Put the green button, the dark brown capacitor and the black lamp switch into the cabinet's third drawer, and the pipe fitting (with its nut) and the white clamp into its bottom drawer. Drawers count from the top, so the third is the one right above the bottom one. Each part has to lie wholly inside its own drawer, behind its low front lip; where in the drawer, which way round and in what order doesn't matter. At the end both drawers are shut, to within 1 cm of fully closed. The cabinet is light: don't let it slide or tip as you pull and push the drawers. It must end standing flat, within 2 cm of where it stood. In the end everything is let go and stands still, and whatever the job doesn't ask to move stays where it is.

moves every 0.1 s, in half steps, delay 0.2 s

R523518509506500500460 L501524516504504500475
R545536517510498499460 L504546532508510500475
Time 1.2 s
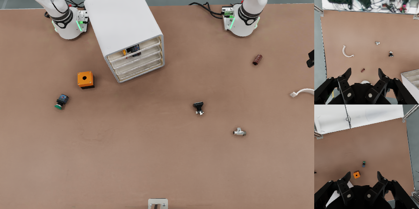C571 R353637325496600494402497519090e360593445 L623643330505600504401505491090e623593444

R566552526516498497460 L507568546512514497476
R578560531520498497460 L507578556512518497493
R580560535520498497460 L510578562510518497500
R578558535520498497460 L512576567508520496500
R578558537520500495463 L514574571508520496500
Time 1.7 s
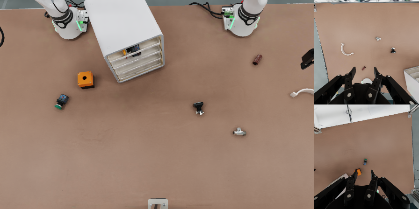C571 R362644327496600501402496517043e361593444 L623653335505599512400506496065e623593445

R578556537520500495479 L516574571508520494500
R578556537520500495490 L516574571508520494500
R580556537520500495500 L516574569508520494500
R580556537520500495500 L514574567508522494500
R580556537520500495500 L514574565508522494500
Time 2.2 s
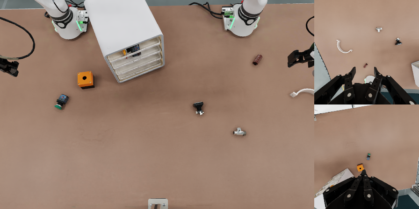C571 R375656333497599512401495515000e363594441 L624669346507598520400506507065e622592450

R580556537522500495500 L514574565508522494500
R578554537522500495500 L514572563508522494500
R578554535522500495500 L514572563508522494500
R578554535520500495500 L514572563508522496500
R578554535520500495500 L514572563508522496500
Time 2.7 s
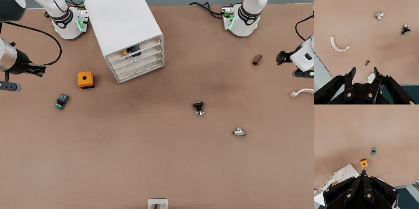C571 R390667338498597524401495512000e366595437 L626684356511595528402506518065e622591453

R578554537522500495500 L514570563508522496500
R578554537522500495500 L514570561508522494500
R578552537522500495500 L514570561508522494500
R578552535522500495500 L514570559508524496500
R580550535522500497500 L514572559508524496500
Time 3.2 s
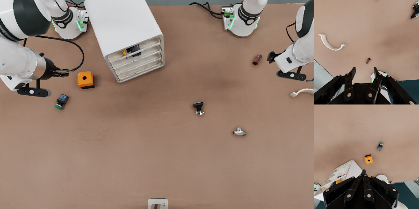C571 R403678344499594535401496510000e369598431 L627700367516592535404505528065e622591454

R580550535522500497500 L513572557508522496500
R580548533522500497500 L513574557508522496500
R582546531522500495500 L513576555510522495500
R582544527522500495500 L511578551510524497500
R582544523522500495500 L511580549512524497500
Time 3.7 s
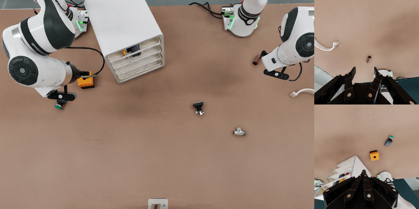C571 R416689350500589545400496508000e372601426 L628713377521589540407505538065e622591454

R584544523522500497500 L511582549512524497500
R584544523522500497500 L511582549512522495500
R586544523522500497500 L511582549512522497500
R586544523522500497500 L511582549512522497500
R584542523522500497500 L511582549512522497500
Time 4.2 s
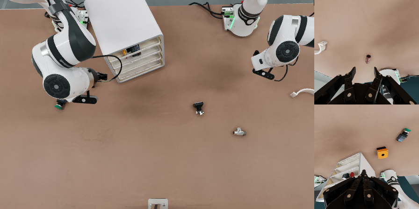C571 R431701356500583556400497505000e378608417 L630729389527585545413502549065e621592449

R584542523524500495500 L508558534508518498500
R584542523524500495500 L505534516504512498500
R579540521522500497500 L504512502500508498500
R563526512518500497500 L504502494498506498500
R557518511516502497500 L504498494496506498500
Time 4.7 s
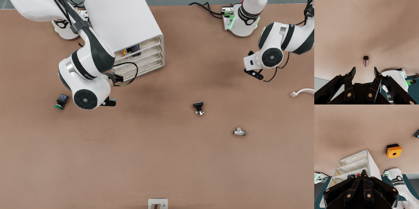C571 R443711361501577564400498503000e383616410 L631741397531582549417499556065e621594441

R551510509514502497500 L504498494496506498500
R547506507512502497500 L502498496
R543506508512502497500
R539504508512502497500
R532502506510502497500
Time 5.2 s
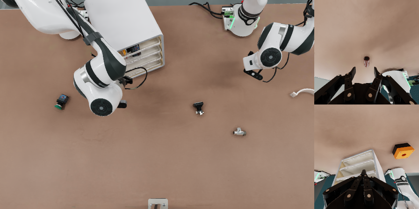C571 R452719364501572570400499502000e388625404 L631741396533582547418500558065e621594441

R530500506510502497500 L502498502
R528496506510502499500 L502498504
R528496506510502499500 L502496502
R528496506508502500500 L502496502
R526494504508502498500
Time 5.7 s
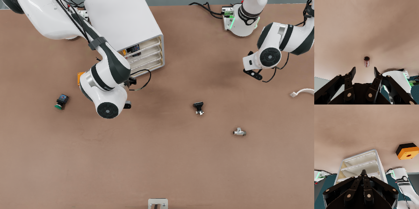C571 R456721365501569572400499502000e390628402 L631741396534582547419500558065e621594441

R520492503506502498500
R516488501506502498500
R514486501506502498500
R514486501506502498500
R512486501506502500500
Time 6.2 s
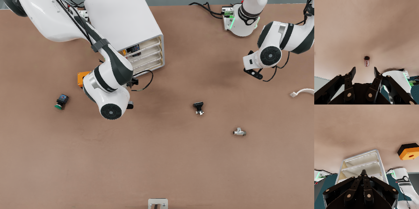C571 R458723366500568573400499501000e391631401 L631741396534582546419501558065e621593442

R510490501
R508494500
R506498500
hold
hold
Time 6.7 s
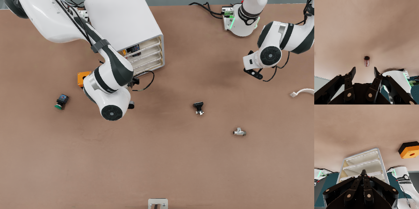C571 R459721366501567575400500502000e391632400 L631741396534582546419501558065e621593442

hold
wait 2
R491514519506486500500 L509522517
R484528537512472499500 L518544537502502500500
R481540547514462499500 L527566550
R477554547512456499500 L529578556
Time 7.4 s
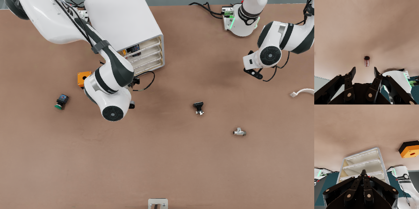C571 R459721368500565576400499500000e392633400 L632742397534582546419501558065e621594442

R474552542506462500500 L529582550
R472544536500468500500 L527578545
R470534530498476498500 L524568535
R466526530496480498500 L520560527
R462528532496486498500 L513540515
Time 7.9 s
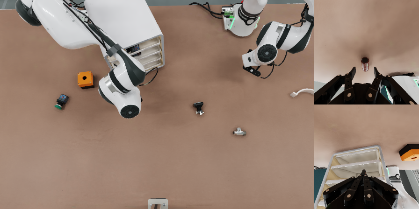C571 R458728377486558580401500483000e396639399 L637752406535582545420501560065e622595438

R460532534494488498500 L506526508
R460532534492490498500 L504514502
R460532534492490498500 L504510498
R461530526492492498500 L504508498
R463532520492492498500 L504508498
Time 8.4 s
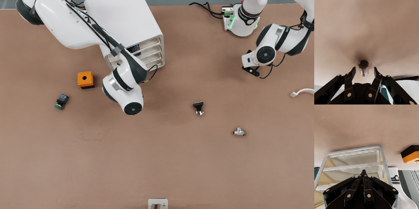C571 R456733383482556581402500478000e397638400 L639758409534582546419500559065e623597432

R467524512492492496500 L504508498500500500460
R468516506492492496500 L502508498500500500460
R470510502490492497500 L500506498500500500460
R472506500490492497500 L500504498502500500460
R472506500490492497500 L500502498500500500470
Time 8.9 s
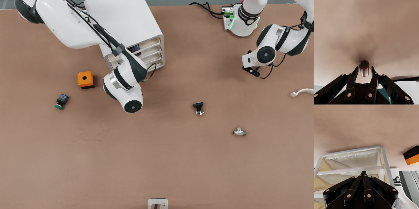C571 R455737386482556581402500478000e396637401 L639759409534582546419501559039e624597431

R470506500492492496500 L500502498500500500470
R472506502494494498500 L500502498500500500470
R476508507
R483508515
R491508517
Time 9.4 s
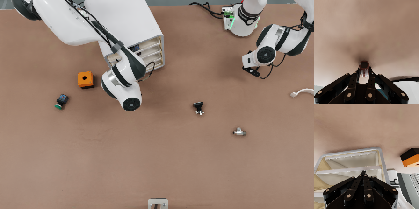C571 R453737384481560577403501476000e395634402 L639759409534582546419500559030e624597431

R497506512
R500504504
hold
R508500494498502500500
R509500489
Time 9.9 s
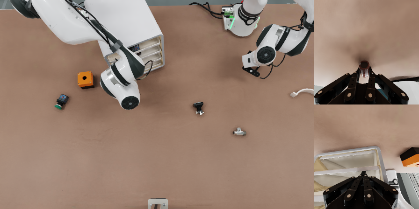C571 R451738387480560578403500475000e395632402 L639759409534582546419500559030e624597431

R516502473490514499500
R523504455484524499500
R529502440480532499500 L498482496
R530502438478538499500 L496462492
R533502440478536499500 L493434488
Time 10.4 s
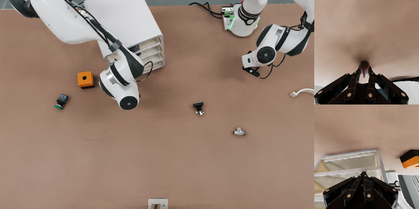C571 R453739383484564575402500479000e394631402 L639759409534582546419500559030e624597431

R533502442478532499500 L489404491
R531502450482526499500 L486392495
R531502452482522501500 L476380497
R533504450482520501500 L468376500
R535504446480518501500 L460376500
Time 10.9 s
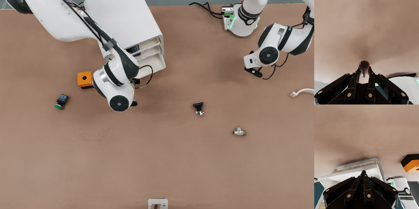C571 R457740371496575566400500493000e392628403 L639752405535581546419502558030e623595437

R529504456484514503500 L462400506
R529504452482514503500 L440420506502492506490
R533504444478514503500 L420436505502480506490
R534506436476514505500 L404442500504472506490
R536506432474514506500 L396448496502470504490
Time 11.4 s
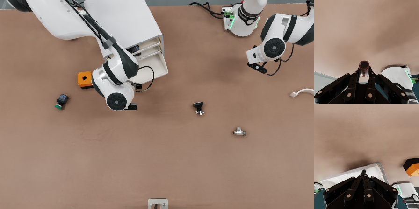C571 R461740363501582557400501500000e392627404 L635736402534582546417503556030e621592451

R536506428472514506500 L389454494502470504490
R536506426472514506500 L385460495504470504490
R536506426472514506500 L383464495506468504490
R536506426474514506500 L383466495506468504490
R536506426474514506500 L383468493506468504490
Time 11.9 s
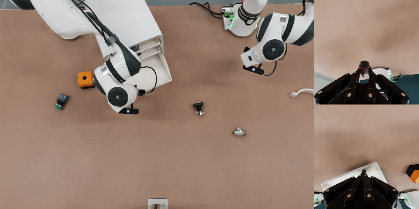C571 R466741352504590543400501506000e394627405 L619730398524583550408503539030e620592451

R527506442482512505500 L383468495506468506490
R520506461488508505500 L381466495506468506490
R514508473494508504500 L381464495506468506490
R513508477496506504500 L381462495508468506490
R511508479498506504500 L380460497508470506490
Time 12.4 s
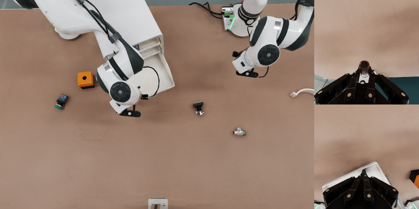C571 R469741345504595532400501509000e396627407 L601727394513583554402503519030e618593446

R511508479498506504500 L382460497508470506490
R511510483498506504500 L380460497506470506490
R509510487 L380460497506470506490
R506508494 L386460499506472506490
R502504498 L408464505506480506490
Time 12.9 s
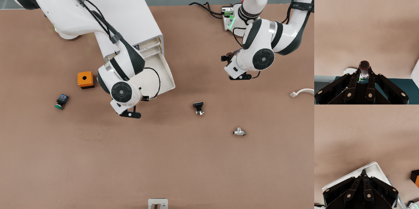C571 R470742342504595530401500512000e397628406 L583724389501584555400502498030e616594442

L418466509506482506490
R498498504 L426466510506484506490
R496498504 L429466512506486506490
R496498504 L433468512506488506490
R496498504 L439470514506490506490
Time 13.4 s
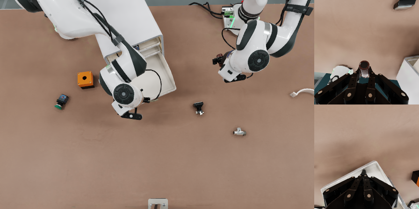C571 R471743341503595530401500512000e398630406 L571721386493584554401502484030e615595439

R496498504 L443472515506492508490
R496498504 L447472517506494508490
R496498504 L449472517504494508490
R496498504 L449472517504494506490
R496498504 L449472517504494506490
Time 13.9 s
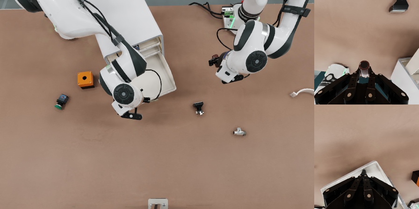C571 R471743341503595530401500512000e398630406 L566720385490583554402502478030e614595438

R496498504 L455474519504496506490
R496498504 L459476518504498508490
R496498504 L465476520504500508490
R498498504 L467476520504500508490
R498498502 L467476520504500508490
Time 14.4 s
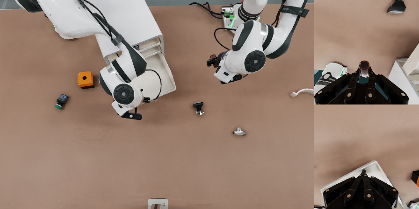C571 R471743342503595531401499512000e398630406 L564720384488583554403503475030e614595437

L467476520504500508490
L475478519504502506490
L485482515
L495488510
L502492504
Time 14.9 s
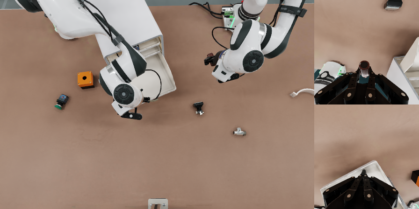C571 R471743342503595531401499512000e398630406 L560718386486582556403501475030e613595437

L506494502
L506496502
L506496502
L506498502
L506500502
